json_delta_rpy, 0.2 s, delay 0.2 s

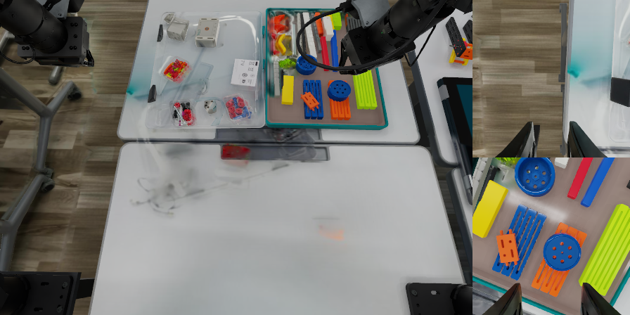R 420 -216 130, 28 13 -95, 40 -91 -1, 42. L 414 302 143, 31 1 -95, 2 -100 -1, 25. Camera 53 -5 553, 37 2 -93, 2 -100 -1

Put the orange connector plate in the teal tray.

{"right": {"position": {"x": 0.2, "y": 0.2, "z": 0.3}}, "left": {"grip": 0.26}}
